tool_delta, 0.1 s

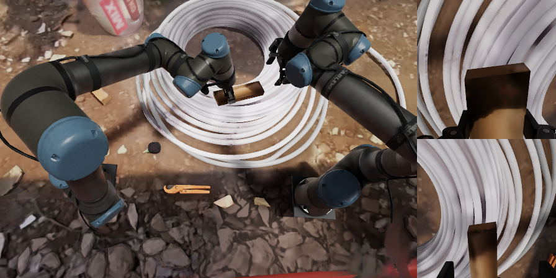R 242 778 535, -20 98 -5, 25 0 -97, 87. L 96 887 514, 20 98 5, -26 0 96, 56. Camera 1194, 2 94 35, 100 -2 0

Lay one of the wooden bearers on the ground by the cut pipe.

R500500500 L471487504500500501460
